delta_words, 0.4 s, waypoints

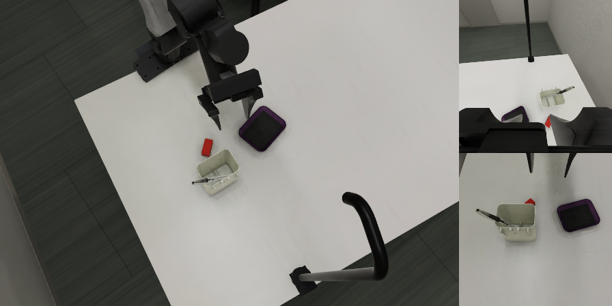R 14 845 328, 28 65 -71, -93 0 -37, 60. Camera 1041, 1 96 29, 100 -1 0

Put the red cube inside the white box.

R left 58 down 128 away 13 tipaway 6 cw 36 tipleft 2 close 16
